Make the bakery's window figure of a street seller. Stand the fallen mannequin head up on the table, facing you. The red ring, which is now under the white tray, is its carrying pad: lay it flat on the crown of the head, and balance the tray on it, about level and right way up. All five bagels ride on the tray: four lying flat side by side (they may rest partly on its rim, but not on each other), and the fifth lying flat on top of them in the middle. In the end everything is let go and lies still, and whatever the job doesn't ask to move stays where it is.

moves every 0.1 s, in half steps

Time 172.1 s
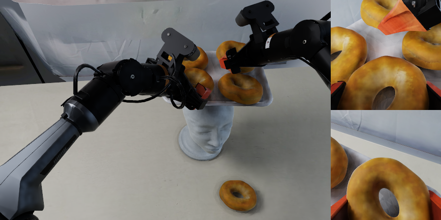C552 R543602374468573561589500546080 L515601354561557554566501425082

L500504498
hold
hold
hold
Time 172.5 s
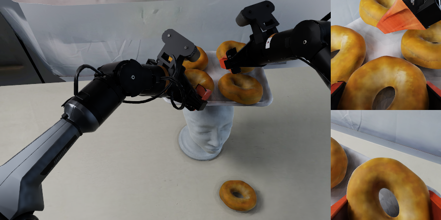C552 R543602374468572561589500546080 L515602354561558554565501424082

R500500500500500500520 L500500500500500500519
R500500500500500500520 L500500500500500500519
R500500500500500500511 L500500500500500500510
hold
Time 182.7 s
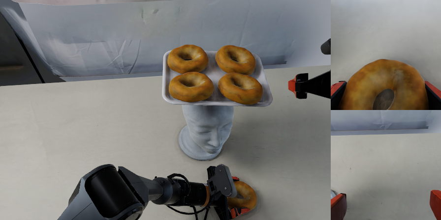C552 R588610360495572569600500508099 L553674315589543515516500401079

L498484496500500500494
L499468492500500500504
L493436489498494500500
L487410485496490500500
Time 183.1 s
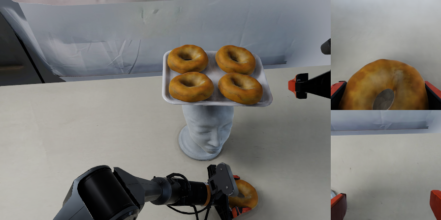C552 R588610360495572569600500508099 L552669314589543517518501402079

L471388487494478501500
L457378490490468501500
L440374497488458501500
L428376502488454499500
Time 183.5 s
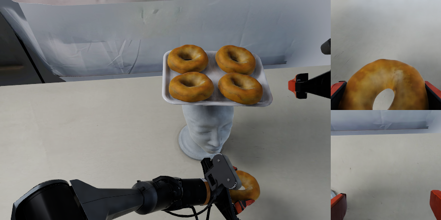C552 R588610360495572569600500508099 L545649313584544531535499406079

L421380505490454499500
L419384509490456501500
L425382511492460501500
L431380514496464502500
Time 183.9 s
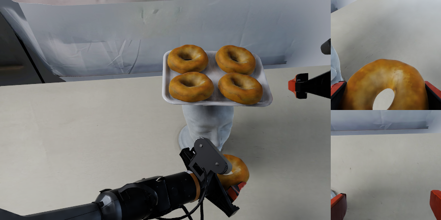C552 R588610360495572569600500508099 L534631314575546547554496416079

L450370522502472500500
L467358529506478501500
L487356539512484501500
L498358546514488501500
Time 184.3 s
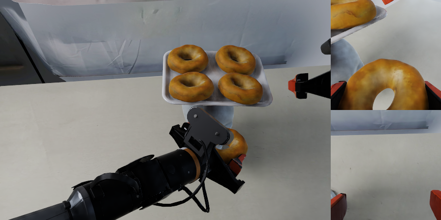C552 R588610360495572569600500508099 L529607319567545559567499425079

L509366559516490501500
L514376571518490502500
L516400586516486503500
L516416594514484503500
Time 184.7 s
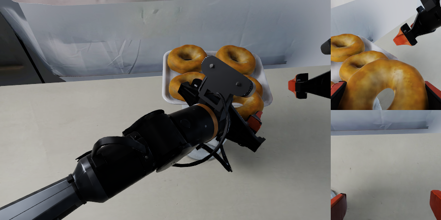C552 R588610360495572569600500508099 L533586330563539567571506429079

L505440597508482501500
L498458596506482501500
L492470588502482500500
L484484585498482498500
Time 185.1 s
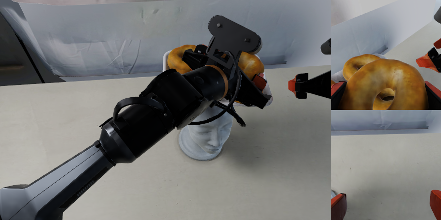C552 R588610360495572569600500508099 L534580346556538574577508437079

L479492580494482497500
L477496574494484497500
L480498563496486498500
L479500550496488498500
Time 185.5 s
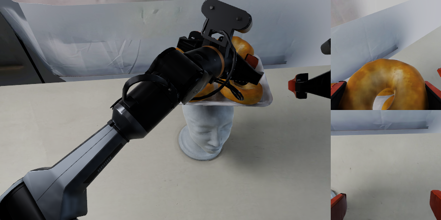C552 R588610360495572569600500508099 L532581357550540577582505443079

L478500540496488496500
L481498532496490496500
L484496527496492496500
L484496525496492496500
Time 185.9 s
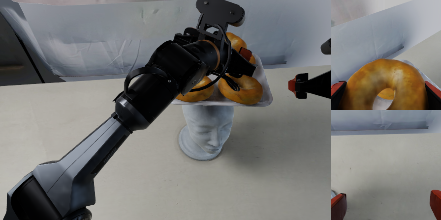C552 R588610360495572569600500508099 L530582361547542578584504447079

L484496523496494496500
L484498523498494496500
L486496521498494496500
L488494517498494496500
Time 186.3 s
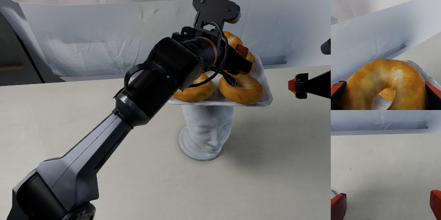C552 R588610360495572569600500508099 L529583364546543578585503448079

L489492513500494496500
L489492509
L491492507
L491492507
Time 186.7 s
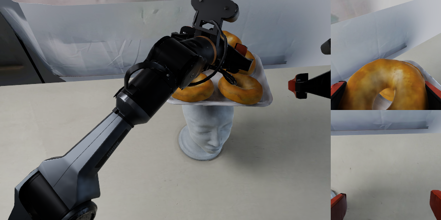C552 R588610360495572569600500508099 L528583364545543578586501449079

L491492507
L493492505
L496492504
L498492504
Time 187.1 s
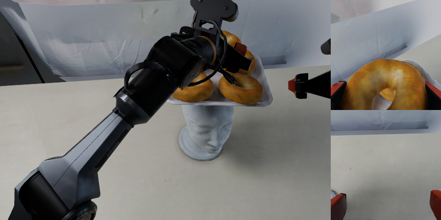C552 R588610360495572569600500508099 L528583365545543578586501450079

L498492502
L500494500
L500494500
L500496500
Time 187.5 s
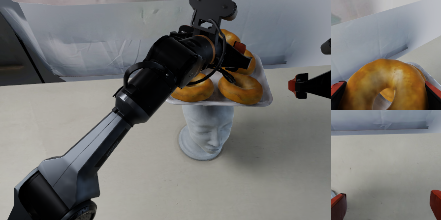C552 R588610360495572569600500508099 L528583365545543579587501450079

hold
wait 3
L500508500
L500518502
L500532502
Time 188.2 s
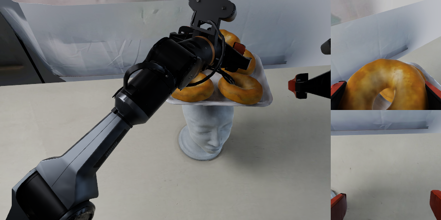C552 R588610360495572569600500508099 L528584365545542579587501450079

L498540502
L498532502
L498526502
L498522500
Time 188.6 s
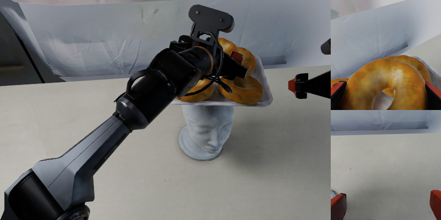C552 R588610360495572569600500508099 L528589366545542579586501450079

L498520500
L498518500
L498520498
L498520498
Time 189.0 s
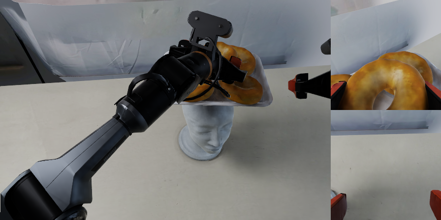C552 R588610360495572569600500508099 L528592366545542579587501450079

L498520498
L498514500
L498508500
L496504500
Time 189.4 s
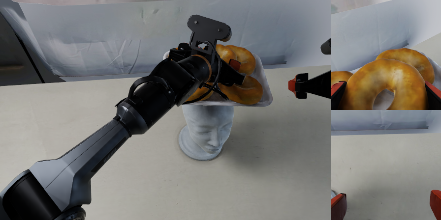C552 R588610360495572569600500508099 L528593366545542579587501450079

L496504498
L498504498
L498504498
L498504500
L498504500
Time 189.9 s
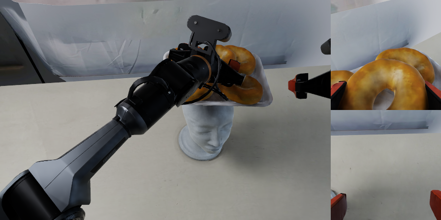C552 R588610360495572569600500508099 L528594366545542579587501450079

hold
hold
hold
hold
L500500500500502500522
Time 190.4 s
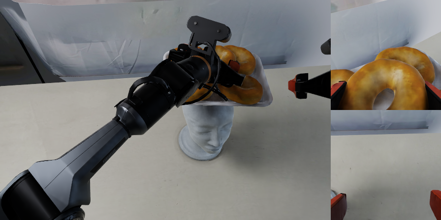C552 R588610360495572569600500508099 L528594365545542579587501450083

L500500500500502500522
L500500498500502500512
hold
L502504498
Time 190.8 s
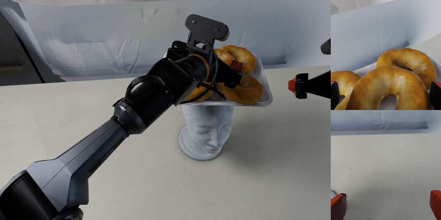C552 R588610360495572569600500508099 L527593366545542579587501450100

L502504500
L501494492
L499484484
L492468473
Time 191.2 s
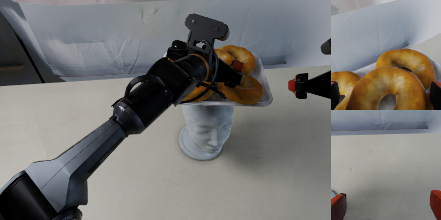C552 R588610360495572569600500508099 L527592365546542579586501450100

L485458463
L477454446
L470456433
L476474450
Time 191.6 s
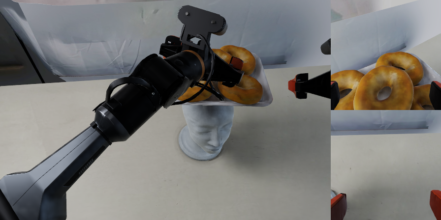C552 R588610360495572569600500508099 L523583357547540579586500449100

L474490450
L472502449496498504500
L473506445494498503500
L476500452
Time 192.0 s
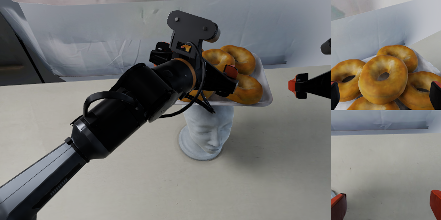C552 R588610360495572569600500508099 L518581349546541579586500449100

L479502460
L481506468
L484510475
L488508479
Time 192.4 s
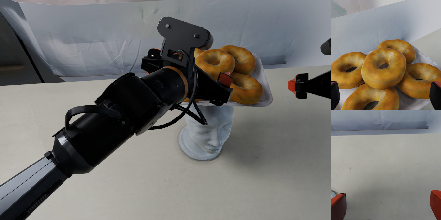C552 R588610360495572569600500508099 L515581344546542578586500449100

L492506481
L492506481
L491506483
L491506483
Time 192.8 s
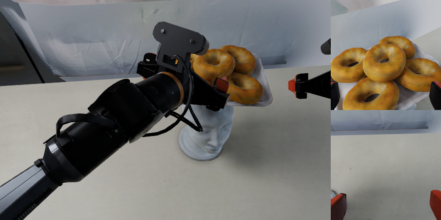C552 R588610360495572569600500508099 L513581341546542578586500450100

L495504490
L499502492
L502502496
L502504496
L502504496
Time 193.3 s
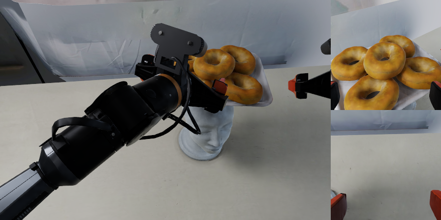C552 R588610360495572569600500508099 L513581341546542578586500450100

L502504496
hold
hold
hold
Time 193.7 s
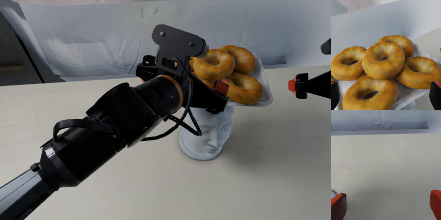C552 R588610360495572569600500508099 L513581340546542578586500450100

hold
hold
hold
hold
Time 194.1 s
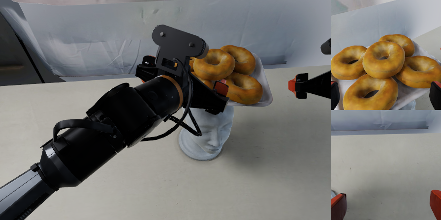C552 R588610360495572569600500508099 L513582340545542578586500450100

hold
hold
hold
hold
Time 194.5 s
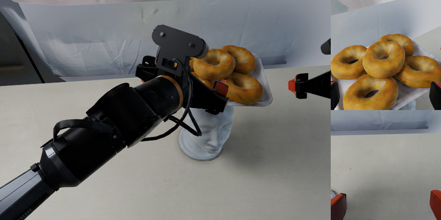C552 R588610360495572569600500508099 L513582340545542578587500450100

hold
hold
hold
hold
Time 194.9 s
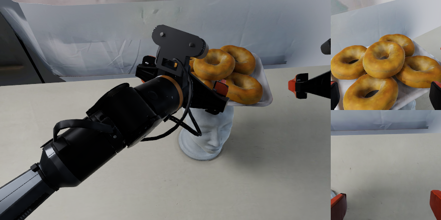C552 R588610360495572569600500508099 L513582340545542578587500450100

done
